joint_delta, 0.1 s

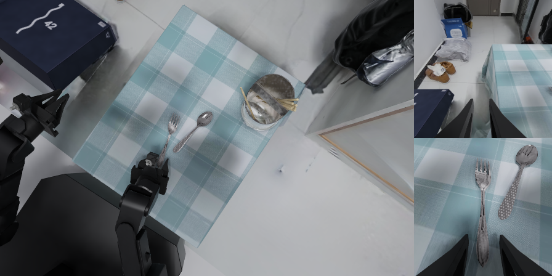R joints -10 9 37 -102 -6 -25 61, 427 -57 30, 69 15 -71, 22 -97 1, 37. L joints 3 -5 2 120 6 -1 -54, 443 220 174, 93 -2 -37, -3 -100 0, 19. Camera 486 -180 936, 8 5 -100, 53 -85 0

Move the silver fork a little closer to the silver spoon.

R497497500511496501493501 L500500500500500500500501
